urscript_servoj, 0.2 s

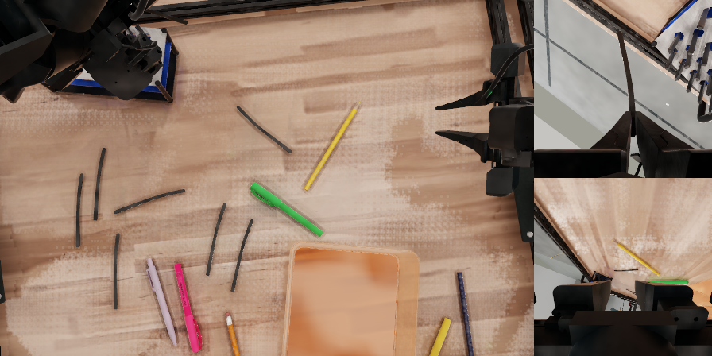R joints -52 34 17 -26 -27 -48, 124 -268 117, 24 75 -61, -94 3 -34, 30. L joints 38 97 87 -47 -23 99, 284 132 223, 60 -20 -77, -32 82 -47, 3. Camera 5 -8 699, 11 -1 -99, -11 -99 0
servoj([-0.9039, 0.5927, 0.2942, -0.4459, -0.4735, -0.8366]) # right
rq_move(160) # right
servoj([0.6637, 1.7010, 1.5185, -0.8166, -0.4079, 1.7338]) # left
rq_move(245) # left

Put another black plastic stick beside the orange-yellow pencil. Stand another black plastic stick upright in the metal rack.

servoj([0.6771, 1.6132, 1.5480, -0.9968, -0.5283, 2.0731]) # left
rq_move(255) # left
